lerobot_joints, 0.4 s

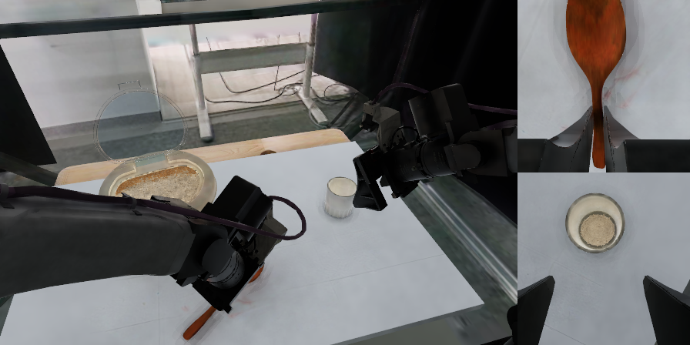R joints 10 74 40 -10 -12 -11, 321 -223 98, 64 34 -69, 45 -89 -1, 87. L joints -51 90 47 -24 -7 6, 207 92 30, 33 -22 -92, -80 -58 -15, 9. Camera -88 104 552, 74 -18 -65, -24 -97 0
{"right_j1.pos": 10.2, "right_j2.pos": 74.2, "right_j3.pos": 39.6, "right_j4.pos": -10.1, "right_j5.pos": -12.4, "right_j6.pos": -11.4, "right_grip.pos": 100, "left_j1.pos": -51.0, "left_j2.pos": 90.5, "left_j3.pos": 46.7, "left_j4.pos": -23.9, "left_j5.pos": -6.9, "left_j6.pos": 5.8, "left_grip.pos": 10}

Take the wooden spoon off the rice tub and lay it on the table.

{"right_j1.pos": 10.2, "right_j2.pos": 74.2, "right_j3.pos": 39.6, "right_j4.pos": -10.1, "right_j5.pos": -12.4, "right_j6.pos": -11.4, "right_grip.pos": 100, "left_j1.pos": -50.9, "left_j2.pos": 92.3, "left_j3.pos": 46.3, "left_j4.pos": -23.4, "left_j5.pos": -8.2, "left_j6.pos": 5.9, "left_grip.pos": 0}
